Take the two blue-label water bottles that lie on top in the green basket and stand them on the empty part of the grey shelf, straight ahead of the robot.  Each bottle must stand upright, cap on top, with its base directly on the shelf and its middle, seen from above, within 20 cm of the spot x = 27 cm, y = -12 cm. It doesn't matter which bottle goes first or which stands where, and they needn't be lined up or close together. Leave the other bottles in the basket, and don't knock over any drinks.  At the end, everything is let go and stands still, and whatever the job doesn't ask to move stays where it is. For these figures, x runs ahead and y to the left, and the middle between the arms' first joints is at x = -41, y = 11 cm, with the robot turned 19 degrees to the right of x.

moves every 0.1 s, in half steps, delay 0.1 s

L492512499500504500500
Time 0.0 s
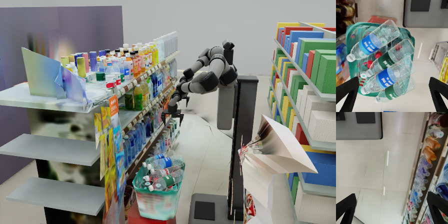C519 R521675762503600498401503515090e579588811 L505676675501600501599499487089e549589613

R504504501 L484520498502506500500
R506504501 L477534493502518498500
R504502501 L475538495504528497500
R504502501 L471540494506532497500e491502507
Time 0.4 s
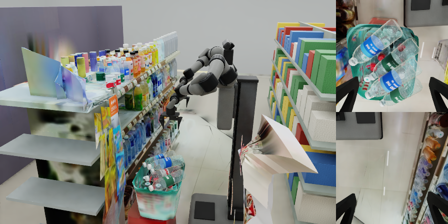C519 R521675762503600498401503515090e579588811 L501682673501600502597499475089e548590613

R504502501 L473542494505534495500e487508508
R504504501 L469538494504536497500
R502504502 L463534497506536499500
L471540496506534497500
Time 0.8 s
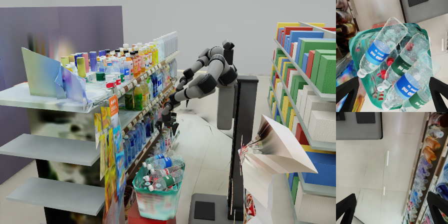C519 R521675762503600498401503515090e579588811 L495690672505600505587498452089e546593614

R504502501 L475544493505534495500
R504502501 L471542498505536495500
R504502499 L469540498506536497500
R504502499 L471542498506536497500
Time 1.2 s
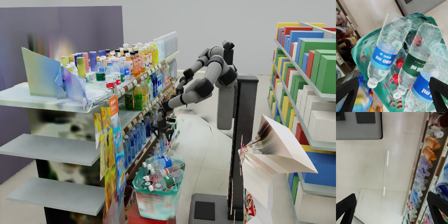C519 R521675762503600498401503515090e579588811 L490699670510599507573498431089e542600616

R504502501 L471542498505534495500
R504502501 L482524503504520497500
R504504501 L485520506504518499500
R504504501 L482520505504522499500
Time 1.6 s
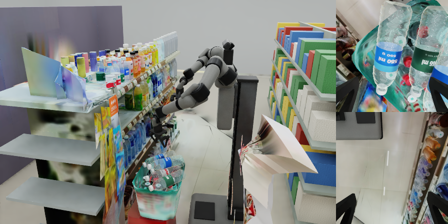C519 R521675762503600498401503515090e579588811 L487705669514599508558498419089e538606620

R502502502 L482520501502516500500
L486516504502512500500
R504502499 L486514504504510499500
R504504501 L486512502502508500500
